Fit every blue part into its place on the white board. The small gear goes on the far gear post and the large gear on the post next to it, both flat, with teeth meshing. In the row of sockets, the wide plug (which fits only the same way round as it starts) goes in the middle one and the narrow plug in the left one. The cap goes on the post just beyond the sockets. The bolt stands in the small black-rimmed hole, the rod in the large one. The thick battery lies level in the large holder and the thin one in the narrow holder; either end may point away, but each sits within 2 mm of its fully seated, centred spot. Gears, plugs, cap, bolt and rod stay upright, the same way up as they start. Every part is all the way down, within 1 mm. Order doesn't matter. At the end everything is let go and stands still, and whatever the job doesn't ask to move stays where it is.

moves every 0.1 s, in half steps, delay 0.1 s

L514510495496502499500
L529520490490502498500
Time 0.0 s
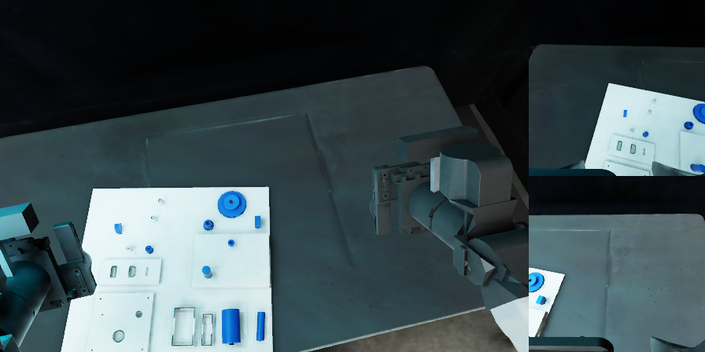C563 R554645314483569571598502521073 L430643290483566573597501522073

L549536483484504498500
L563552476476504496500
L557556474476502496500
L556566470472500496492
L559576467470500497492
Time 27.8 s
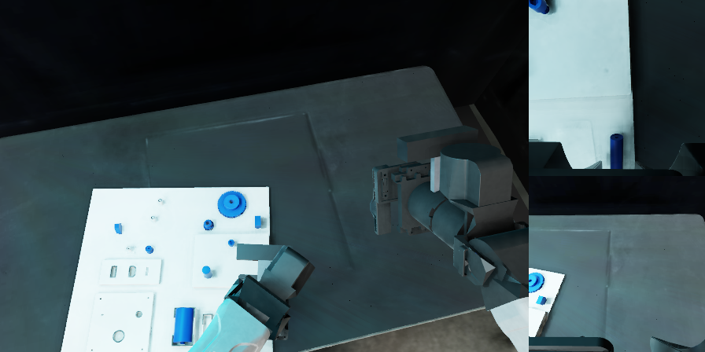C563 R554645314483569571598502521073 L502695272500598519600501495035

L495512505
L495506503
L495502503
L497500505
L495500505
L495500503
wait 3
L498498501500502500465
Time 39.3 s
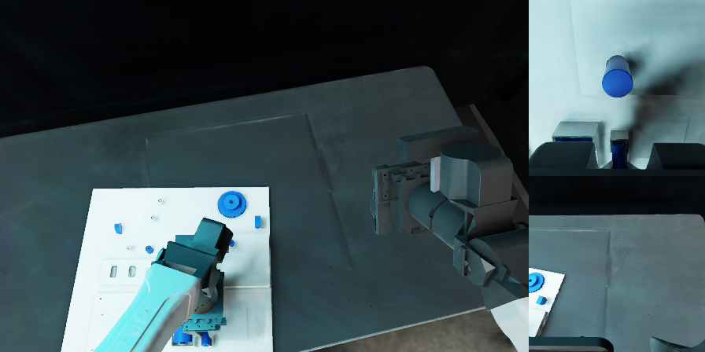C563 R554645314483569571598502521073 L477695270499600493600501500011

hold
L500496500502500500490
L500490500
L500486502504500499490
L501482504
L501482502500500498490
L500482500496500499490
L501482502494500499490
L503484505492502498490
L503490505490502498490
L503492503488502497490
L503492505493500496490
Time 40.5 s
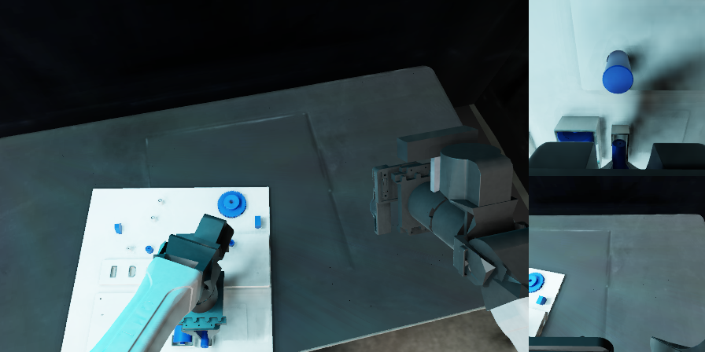C563 R554645314483569571598502521073 L477694269497599487600503500011

L503492507
L503492507
L503492507
L503492507
L503494505
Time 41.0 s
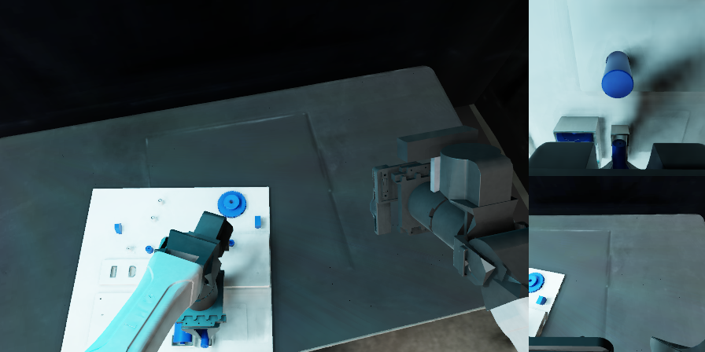C563 R554645314483569571598502521073 L477693269498599485600502500011

L501496502
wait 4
L500502498
L499506498498498500490
L499508496
L499510496496498501490
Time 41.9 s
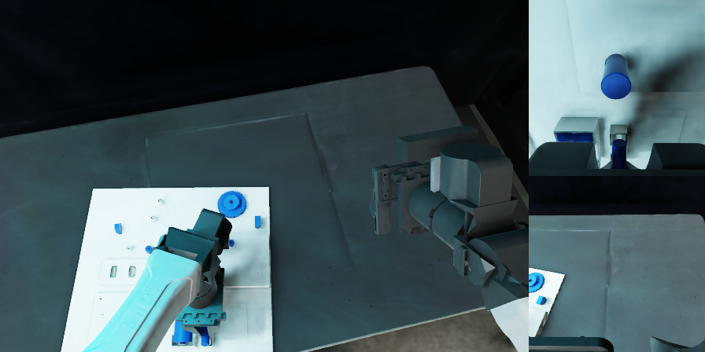C563 R554645314483569571598502521073 L477693269499599485600501500011

L499510496
L499510496496498501490
L500508498
L500508500
L501506502
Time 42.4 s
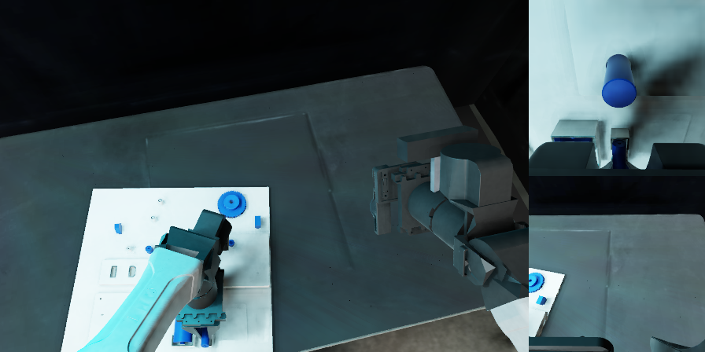C563 R554645314483569571598502521073 L477694269499598482600501500011

L501506502501498502490
L501504502
L501504502
L501504502
L501504502
hold
L501496502504500501490
L501492504
L501486504506500499490
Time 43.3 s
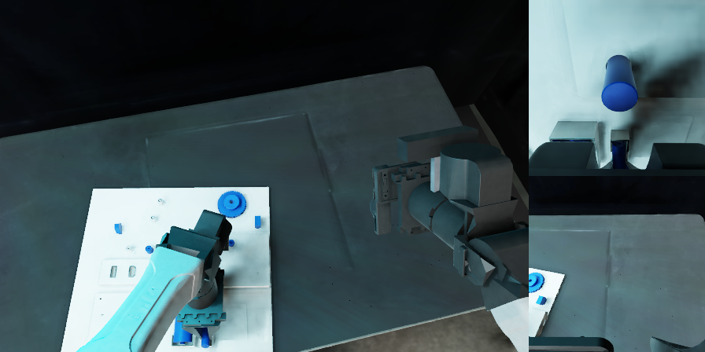C563 R554645314483569571598502521073 L477695269499598482600501501011

L501482506511500498490
L500482508515500499490
L500482508516500500490
L500482502518500500490
L497486495516500500490
L497488493516500502490
L497488493516502502490
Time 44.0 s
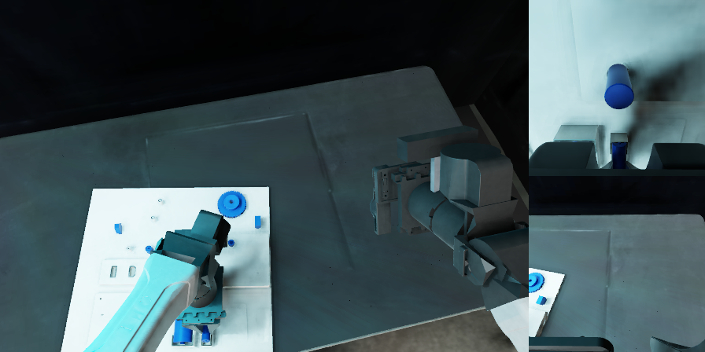C563 R554645314483569571598502521073 L477694271500600491600500501011

L497490493516502502490
L497490493516502502490
L497488493514502503490
L497488493510500502490
L497490493506500501490
